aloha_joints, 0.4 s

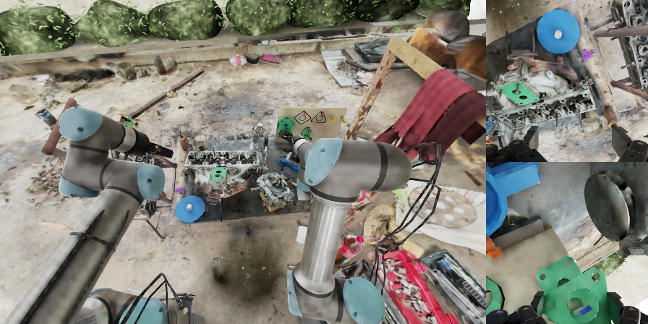R joints 77 -58 117 -214 -72 25, 730 -254 177, 91 11 -40, 12 86 50, 73. L joints 75 -110 113 -124 -95 8, 480 285 376, 48 -23 -85, 42 91 0, 82. Camera -43 26 924, 63 -4 -77, -8 -100 -2
[1.304, -1.927, 1.973, -2.167, -1.666, 0.143, 0.94, 1.338, -1.010, 2.041, -3.734, -1.256, 0.433, 0.83]

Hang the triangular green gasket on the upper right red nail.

[1.304, -1.927, 1.973, -2.167, -1.666, 0.143, 0.93, 1.307, -1.058, 2.124, -3.768, -1.229, 0.418, 0.37]
